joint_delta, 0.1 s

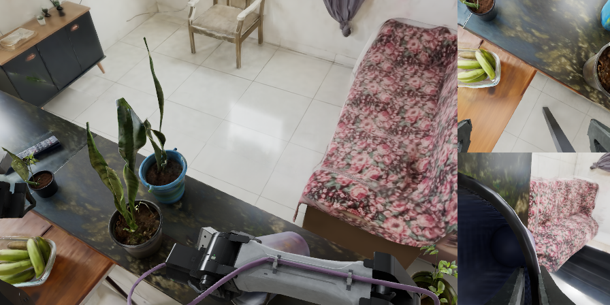R joints 71 108 94 -79 48 4, 230 -27 204, 69 -28 -66, 62 -25 75, 9. L joints 41 88 101 -82 18 36, 277 479 296, 46 -3 -89, 1 -100 4, 90. Camera -111 -2 894, 66 3 -75, 2 -100 -2

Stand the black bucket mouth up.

R498494511455576473491
